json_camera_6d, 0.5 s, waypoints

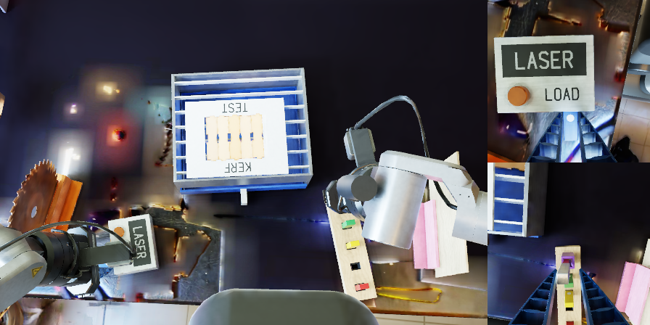R 195 59 1038, -4 3 100, 99 -16 4, 30. L -265 194 1106, 34 18 92, 17 95 -25, 18. Camera 1142, 0 -25 -97
{"right": {"position": [0.195, 0.059, 1.038], "rotation": [-0.162, -0.986, 0.022, 0.986, -0.161, 0.043], "gripper": 0.030}, "left": {"position": [-0.265, 0.194, 1.106], "rotation": [0.923, -0.242, -0.298, 0.170, 0.954, -0.247], "gripper": 0.018}}

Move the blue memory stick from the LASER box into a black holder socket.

{"right": {"position": [0.195, 0.059, 1.038], "rotation": [-0.161, -0.987, 0.023, 0.986, -0.160, 0.043], "gripper": 0.030}, "left": {"position": [-0.266, 0.195, 1.106], "rotation": [0.926, -0.239, -0.291, 0.170, 0.955, -0.244], "gripper": 0.011}}
